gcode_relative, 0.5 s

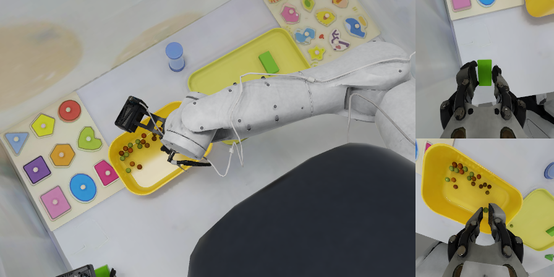R 395 -7 87, 26 16 -95, 52 -86 0, 11. L 206 282 74, 59 -12 -80, -20 -98 0, 30. Camera 191 24 1025, 16 -10 -98, -55 -84 0

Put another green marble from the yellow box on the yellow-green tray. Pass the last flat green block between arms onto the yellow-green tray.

T1 G91 G1 X-2.3 Y-12.0 Z10.6 A0.0 B0.0 C0.0 S5.5
T2 G91 G1 X0.0 Y0.0 Z0.0 A0.0 B0.0 C0.0 S18.0
